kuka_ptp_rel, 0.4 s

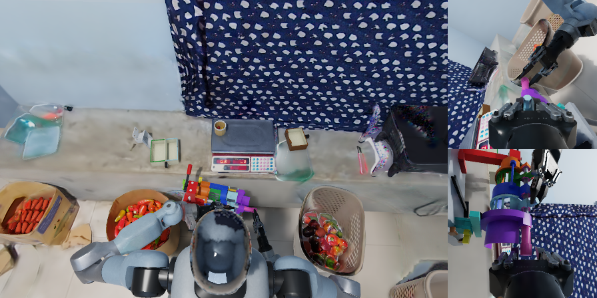R joints -63 46 -39 87 -40 -29 77, 343 -141 56, 89 31 34, -32 -12 94, 35. L joints 46 -36 18 -115 24 -20 21, 335 -36 88, 22 -90 -37, -51 21 -83, 18. Camera -88 -12 1334, 52 2 -85, 4 -100 0

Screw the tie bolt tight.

R: PTP_REL {A1 -0.32, A2 0.27, A3 1.74, A4 -1.57, A5 -1.49, A6 2.45, A7 0.09}
R: GRIP(0.0)
L: GRIP(17.7)
